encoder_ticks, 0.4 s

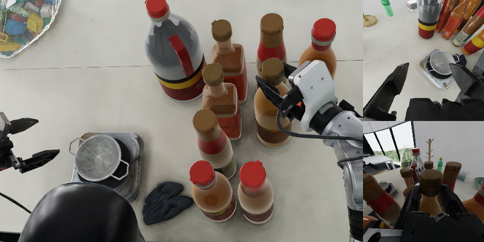R joints -25 -67 -9 -10 68 34 36, 342 -160 232, 68 73 -12, 73 -69 -3, 32. L joints -78 128 -92 -14 -83 4 -52, 235 249 168, 59 -58 -56, -67 -74 7, 81. Camera 8 -181 840, 37 23 -90, 13 -97 -19
1762,1284,1946,1937,2819,2435,2452,32,1163,3505,996,1884,1106,2092,1462,81

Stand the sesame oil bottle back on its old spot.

2076,1253,1605,1881,2866,2435,2646,0,1163,3505,996,1884,1106,2092,1462,82
